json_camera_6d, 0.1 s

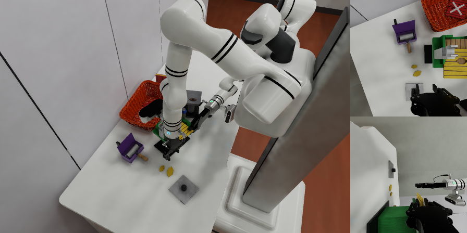R 64 58 969, -62 60 -51, 1 -64 -77, 22. L -10 143 874, 0 64 76, 70 -55 46, 45. Camera 912, 0 -64 -77
{"right": {"position": [0.064, 0.058, 0.969], "rotation": [0.786, 0.477, -0.394, 0.005, -0.642, -0.767], "gripper": 0.022}, "left": {"position": [-0.010, 0.143, 0.874], "rotation": [-0.717, -0.533, 0.449, 0.697, -0.548, 0.463], "gripper": 0.045}}

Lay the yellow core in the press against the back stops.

{"right": {"position": [0.063, 0.056, 0.966], "rotation": [0.787, 0.480, -0.388, 0.014, -0.643, -0.766], "gripper": 0.022}, "left": {"position": [-0.010, 0.143, 0.874], "rotation": [-0.717, -0.533, 0.450, 0.698, -0.547, 0.462], "gripper": 0.045}}
